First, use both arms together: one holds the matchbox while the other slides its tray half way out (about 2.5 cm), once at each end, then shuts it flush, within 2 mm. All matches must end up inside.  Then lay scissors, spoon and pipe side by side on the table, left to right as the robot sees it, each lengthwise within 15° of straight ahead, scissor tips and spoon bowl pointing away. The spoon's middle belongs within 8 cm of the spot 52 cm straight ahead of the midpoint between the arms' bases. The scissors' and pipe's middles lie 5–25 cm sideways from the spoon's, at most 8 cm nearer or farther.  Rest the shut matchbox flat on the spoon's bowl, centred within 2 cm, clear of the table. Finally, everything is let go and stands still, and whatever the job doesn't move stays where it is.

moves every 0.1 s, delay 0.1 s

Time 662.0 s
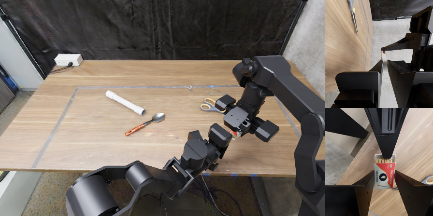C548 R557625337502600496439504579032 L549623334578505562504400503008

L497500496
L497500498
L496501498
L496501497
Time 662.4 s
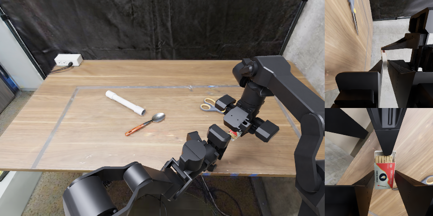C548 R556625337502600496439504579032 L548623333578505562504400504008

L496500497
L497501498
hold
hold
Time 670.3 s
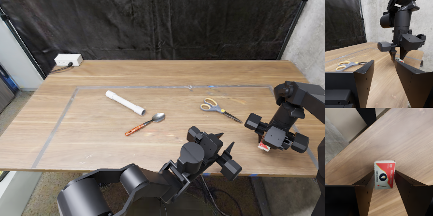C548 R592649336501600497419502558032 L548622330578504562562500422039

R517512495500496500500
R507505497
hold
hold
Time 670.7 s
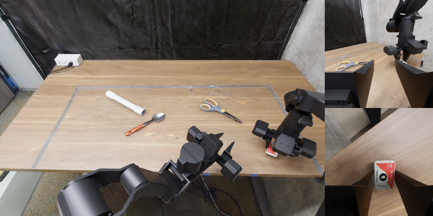C548 R596652334500600497417502555032 L548622330578504562562500422039

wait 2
R500505500
R500509500
R500511500
R500511500
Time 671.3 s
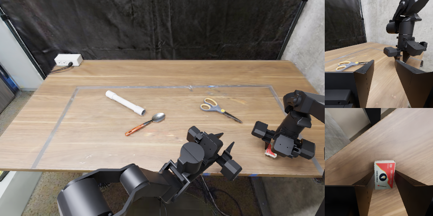C548 R596654334500600497417502555032 L548622330578504562562500422039

R500508500
R500507500
R499504500
R500502500
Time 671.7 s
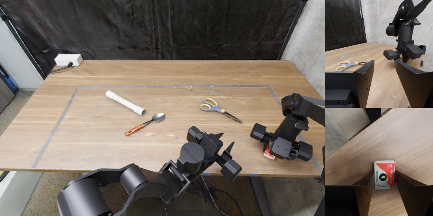C548 R596657334500600497417502555032 L548622330578504562562500422039

R500501500500500500518
R500502499500500500518
R500501500500500500511
hold
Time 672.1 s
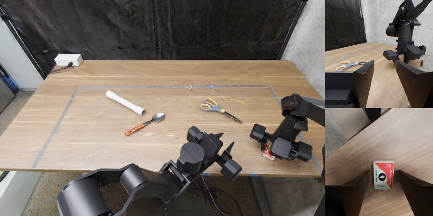C548 R596657334500600497417502555050 L548622330578504562562500422039

hold
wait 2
R500495499
R500489500
R500484501
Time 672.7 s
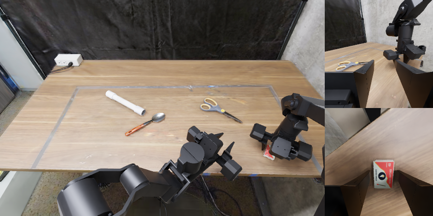C548 R596655335501600497417502555050 L548622330578504562562500422039

R500490500
R500490500500500500525
R500488500500499500525
R501484501500500500513
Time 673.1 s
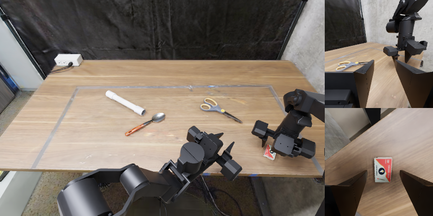C548 R596651335501600497416502555078 L548622330578504562562500422039

R500484500
R500488501
R500494501501523500500
R500498501501547500500
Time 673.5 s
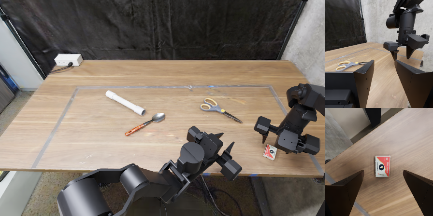C548 R596646335500600497421502561075 L548622330578504562562500422039

R499499500500559500500
R500500500500559500500
R500500500500558500500
R499500500500558500500
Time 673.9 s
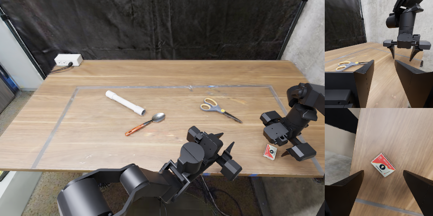C548 R596646335500600496493504600075 L548622330578504562562500422039

R500500500500558500500
R500500500500559500500
R500500500500559500500
R500499500500558500500
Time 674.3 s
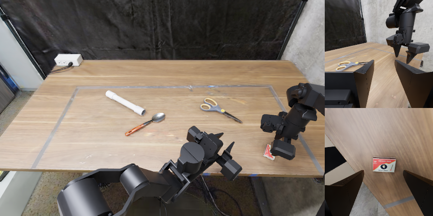C548 R596646335499600495568505573075 L548622330578504562562500422039

R500499500500558500500
R500500501500559500500
R500500501500535500500
R499500500500512500500
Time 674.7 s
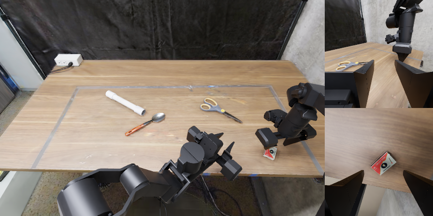C548 R596646335497600495600503507075 L548622330578504562562500422039

hold
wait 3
L500501501
L500503504500500501500
L499505510500499503500
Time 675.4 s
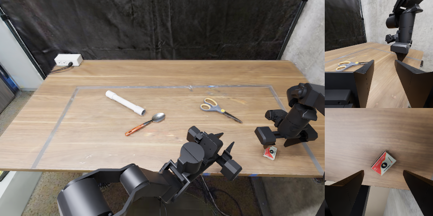C548 R596646335497600495599503510075 L548622331578504562562500422039

L499506515500498505500
L498509518499498508500
L496512522498498509500
L494513526498497510500
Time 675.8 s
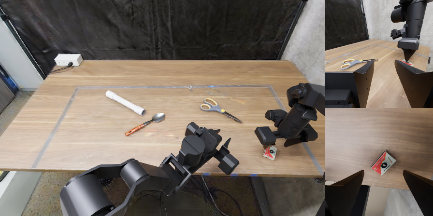C548 R596646335497600495599503510075 L547625337576511564564504423039

L492514529497497511500
L490515531496497513500
L486516533496497514500
L483516533495497514500
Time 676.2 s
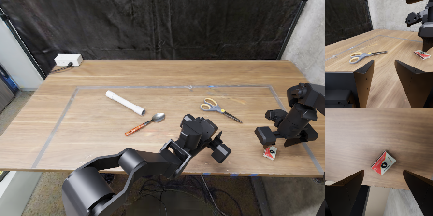C548 R596646335497600495599503510075 L543632350569528566566513426039

L480516533495497514500
L476516533494497514500
L472517532493498515500
L468516529491498515500
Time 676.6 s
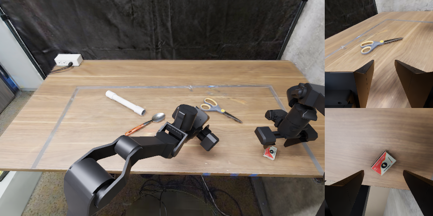C548 R596646335497600495599503510075 L533639363559547565565519427039

L465513528491498514500
L463513524490499513500
L461513521490499513500
L460510517490500512500
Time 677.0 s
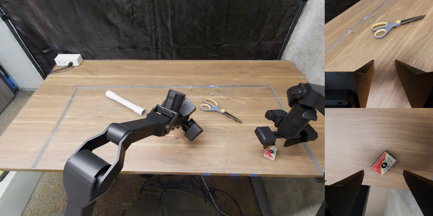C548 R596646335497600495599503510075 L518645373548566558563521425039

L459508513489500511500
L458506510488500510500
L458504506488500509500
L459502503489500508500
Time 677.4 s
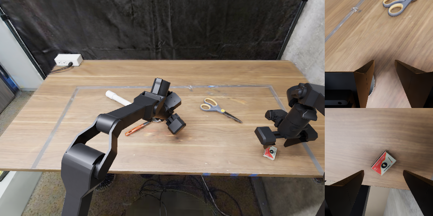C548 R596646335497600495599503510075 L502648377537580546560517422039

L459500500489500506500
L462500498489500505500
L465499495489501505500
L467497494490501504500
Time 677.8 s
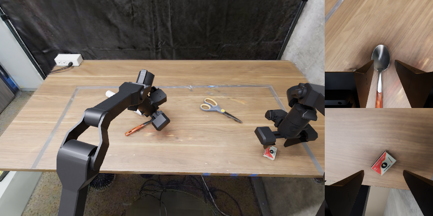C548 R596646335497600495599503510075 L486648376531589533559509420039

L470496493491501503500
L474496492492500502500
L478497492492500502500
L482496493494500501500
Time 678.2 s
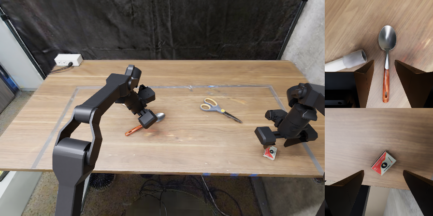C548 R596646335497600495599503510075 L476646373528593522558502419039

L485496495495500501500
L490498496497500500500
L494498497
L498500499
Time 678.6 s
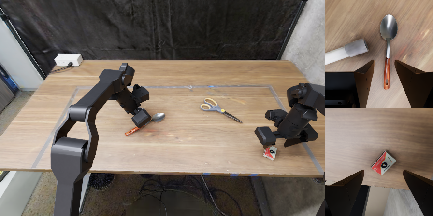C548 R596646335497600495599503510075 L471646371528595517558498419039

hold
hold
hold
hold
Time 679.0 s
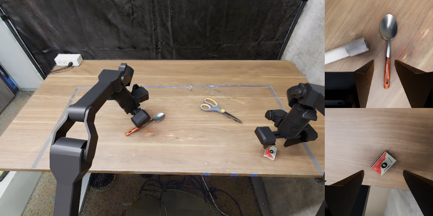C548 R596646335497600495599503510075 L471645371528594517558498419039

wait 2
L502506498498501502500
L504512497497502503500
L504510498498501502500
L503509498499501502500
L503510497499501503500
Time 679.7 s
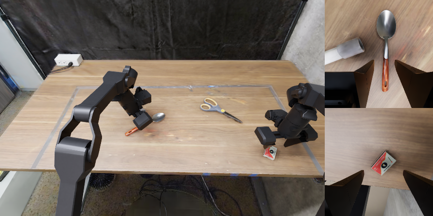C548 R596646335497600495599503510075 L473649370526596514556497417039

L503510498
L503510499
L502509500499500501500
L501508500
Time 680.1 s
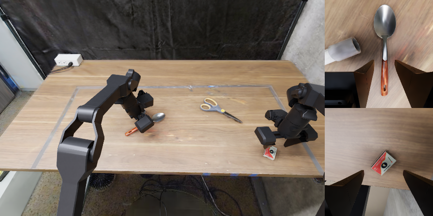C548 R596646335497600495599503510075 L474653370523596513555498417039

L501507500
L500508500
L501508500
L500505500
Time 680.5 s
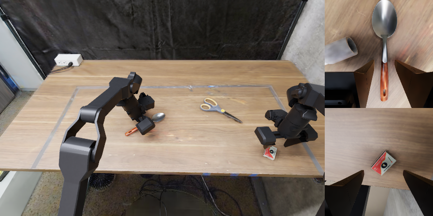C548 R596646335497600495599503510075 L474656369523597512555497417039

hold
hold
L499501500500500500492
L500501500500500500492
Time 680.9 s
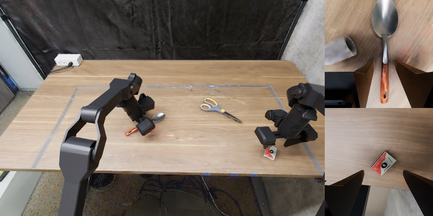C548 R596646335497600495599503510075 L474657369523597512555497417033

L500499500500500500485
L500499500500500500485
L500499500500500500486
L500499501501500500491
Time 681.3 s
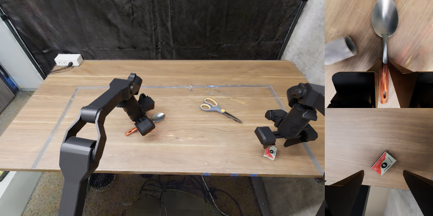C548 R596646335497600495599503510075 L474657369523597512555497417013

L500500500500500500495
L500501500500500500492
L500500501500500500495
L500499500500500500495
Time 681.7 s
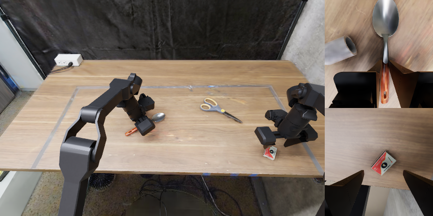C548 R596646335497600495599503510075 L474657369523597512555497417010

L499493500
L499488499
L498484500
L498484499
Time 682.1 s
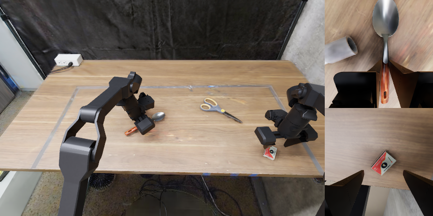C548 R596646335497600495599503510075 L474653369523597512555497417010

L498488500
L499495500
hold
hold
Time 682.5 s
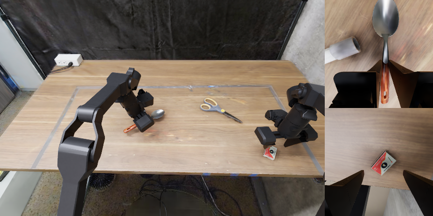C548 R596646335497600495599503510075 L474651369523597512556497417010

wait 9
L501500500
L504501499499497501490
L508501498499493501490
L512500497498489501490
L515500496498486501490
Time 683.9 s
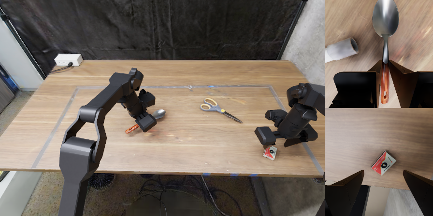C548 R596646335497600495599503510075 L476651368520597512562497421010

L518499496499484502490
L520501494499482502490
L522500494499480502490
L523500493499479502490
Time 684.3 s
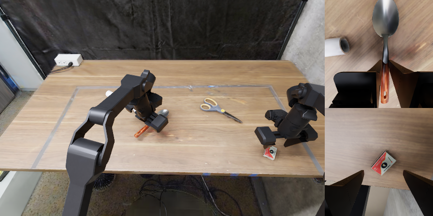C548 R596646335497600495599503510075 L484651367514598514579498439010

L523499492500478501490
L524500491501478501490
L523500491502478501490
L521498492502479500490
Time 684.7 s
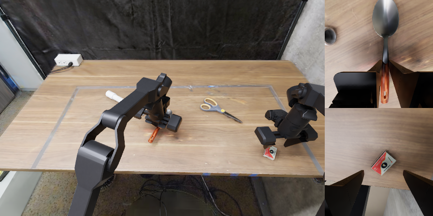C548 R596646335497600495599503510075 L492652364507598518592501461010

L521499491502481499490
L519498492503482499490
L516499492503484500490
L513498494503487499490
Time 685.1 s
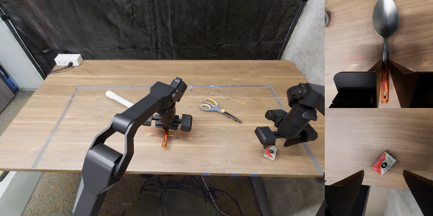C548 R596646335497600495599503510075 L500651360500597523599502490010

L509499496502491499490
L504500498501494500490
L502499500
hold
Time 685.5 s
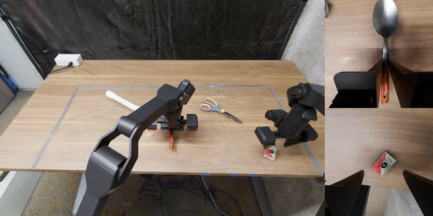C548 R596646335497600495599503510075 L503650359498597525600502498010

hold
hold
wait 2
L500505500
L500510501
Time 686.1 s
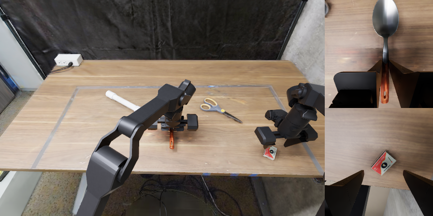C548 R596646335497600495599503510075 L503651359498597525600503498010

L499509501
L500508501
L499508502
L499506501
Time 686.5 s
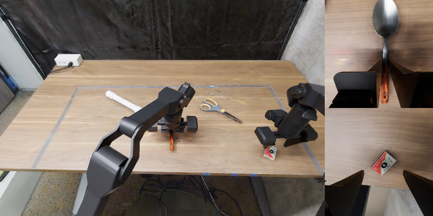C548 R596646335497600495599503510075 L503654360498597525600502498010

L499505501
L500507501
L500504501
L499502500
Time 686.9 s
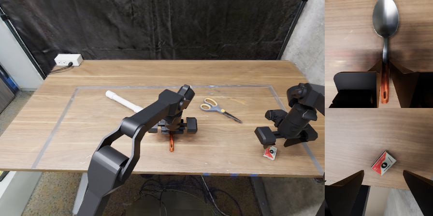C548 R596646335497600495599503510075 L503657360498597525600502498010

L499499500500500500518
L499500500500500500518
L499500500500500500517
hold
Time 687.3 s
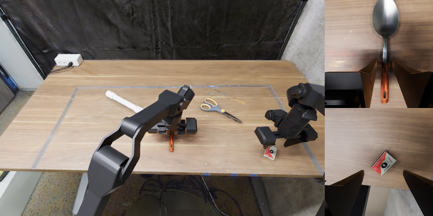C548 R596646335497600495599503510075 L502657360498597525600503498028

hold
hold
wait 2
L500495500
L500488499
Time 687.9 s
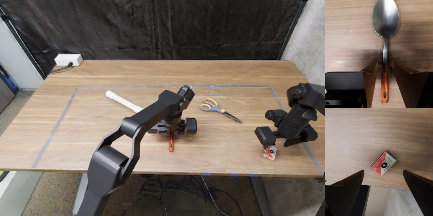C548 R596646335497600495599503510075 L502656360498597525600503498027

L500485498
L500490499
L500491499500500500517
L500489499500500500517
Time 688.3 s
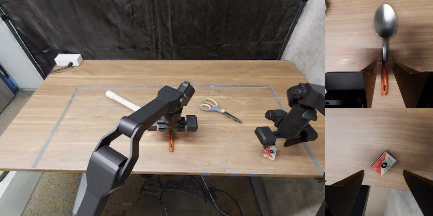C548 R596646335497600495599503510075 L502652360498597525600503498037

L501492499500500500507
L500497500
hold
hold
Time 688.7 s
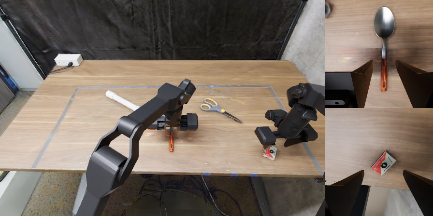C548 R596646335497600495599503510075 L502650359498597525600503498043

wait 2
L495499502
L480498509500498499500
L458498517501496499500
L436497523501494499500
L420496523502492499500
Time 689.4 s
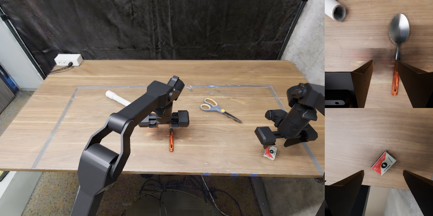C548 R596646335497600495599503510075 L488649365498597525600502503043

L406495519502491499500
L397495512503491500500
L391496502503491500500
L392497492503490500500
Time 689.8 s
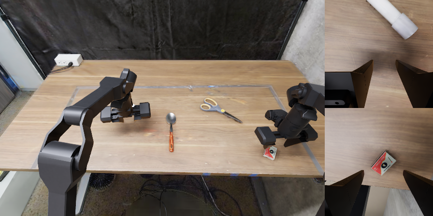C548 R596646335497600495599503510075 L447647370495596528599500516043

L399498483503491501500
L408498476503491501500
L422499471503493502500
L437499472502494502500
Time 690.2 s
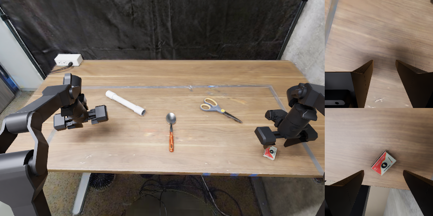C548 R596646335497600495599503510075 L409646361491595531596500529043

L455500477502495501500
L474499486501497501500
L490499494
hold
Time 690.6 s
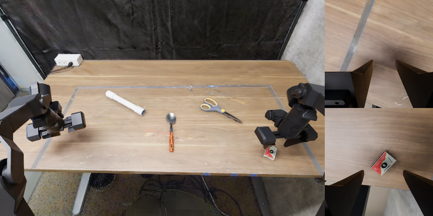C548 R596646335497600495599503510075 L397646354488594532594501533043

hold
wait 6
R499501506501500499500
R496502521506501497500
R492504542512502495500
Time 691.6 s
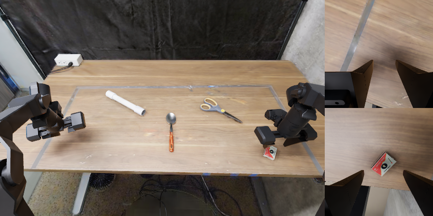C548 R595647338499600498599502510075 L397645354488594532594501533043

R485505561517503494500
R476504574521503494500
R465501582525503495500
R455497585527503498500
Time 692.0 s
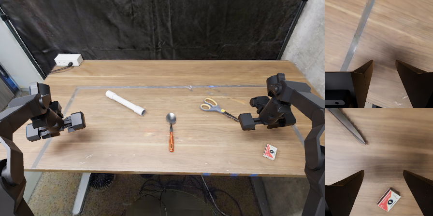C548 R586649365507597525599491505075 L397645354488594532594501533043

R446492582528504502500
R441488574528503504500
R441487561525502506500
R446487548521502507500
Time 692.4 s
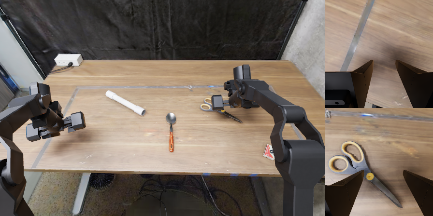C548 R562647395506581558600494499075 L397645354488594532594501533043

R456487534517501507500
R474493519510501504500
R490497508504500502500
R499499502
